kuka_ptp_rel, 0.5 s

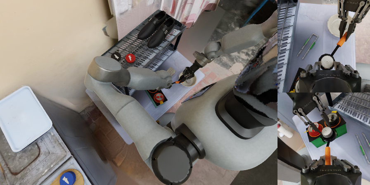R joints 22 13 -116 104 58 -1 -31, 240 -245 147, 4 66 -75, 83 -44 -35, 17. L joints 161 85 -79 -103 -102 22 -22, 281 -155 151, 7 -41 -91, -99 -16 0, 38. Camera 88 256 1091, 27 -21 -94, -62 -79 0

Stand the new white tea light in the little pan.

R: GRIP(0.0)
L: PTP_REL {A1 0.91, A2 0.51, A3 0.40, A4 1.08, A5 0.50, A6 -0.35, A7 0.16}
L: GRIP(26.8)
